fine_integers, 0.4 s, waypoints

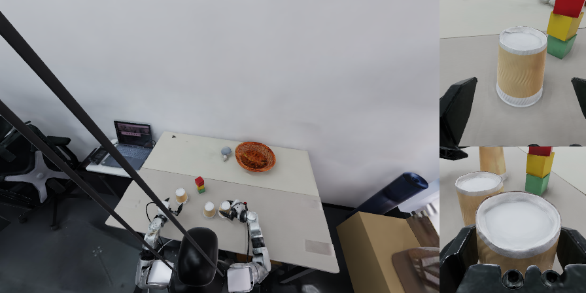R 331 -79 68, 45 85 -27, 88 -47 -1, 61. L 342 192 72, 92 -30 -26, -31 -95 0, 82. Camera -91 -56 980, 70 2 -72, 5 -100 2
33095,-7876,6816,-18081,-10701,-13629,6125,34199,19201,7246,23279,-3648,17746,8200

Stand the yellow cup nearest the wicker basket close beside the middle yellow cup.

33081,-7633,6864,-17994,-10723,-13565,5894,34201,19199,7233,23284,-3620,17739,8200
